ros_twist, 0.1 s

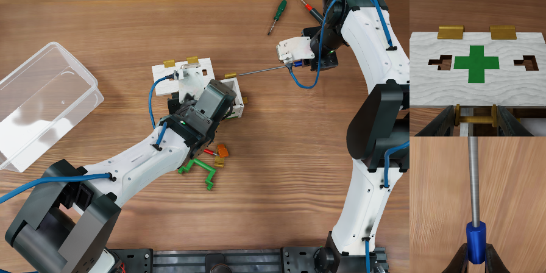R 490 -242 80, 16 8 -98, 97 17 17, 13. L 390 63 109, 77 16 -62, 17 -98 -4, 33. Camera 62 27 786, 31 0 -95, -2 -100 0

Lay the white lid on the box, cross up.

right_twist: {linear: {x: 0.000, y: 0.000, z: 0.000}, angular: {x: 0.00, y: 0.00, z: 0.00}}
right_gripper: {position: 0.006}
left_twist: {linear: {x: -0.073, y: -0.113, z: -0.016}, angular: {x: 0.00, y: -0.03, z: -0.08}}
left_gripper: {position: 0.000}
